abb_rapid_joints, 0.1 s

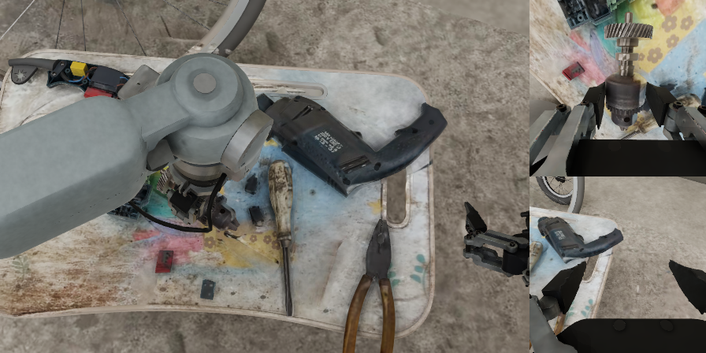R joints -81 38 16 138 60 -31 41, 410 -205 148, 79 13 -60, 15 -99 -1, 92. L joints -8 -51 55 -100 -156 -24 -85, 438 144 60, 4 7 -100, 79 -61 -1, 43. Camera 117 71 960, 37 0 -93, -1 -100 0
T_ROB_R: MoveAbsJ [-81.4,37.8,15.8,137.5,60.3,-31.0,41.0], vmax, fine, tool0;
T_ROB_R: g_MoveTo 92.2;
T_ROB_L: MoveAbsJ [-7.9,-50.7,54.6,-99.5,-156.3,-23.9,-85.2], vmax, fine, tool0;
T_ROB_L: g_MoveTo 43.3;

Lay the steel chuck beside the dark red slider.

T_ROB_L: MoveAbsJ [-9.2,-46.0,54.4,-104.4,-156.8,-15.5,-85.0], vmax, fine, tool0;
T_ROB_L: g_MoveTo 0.0;
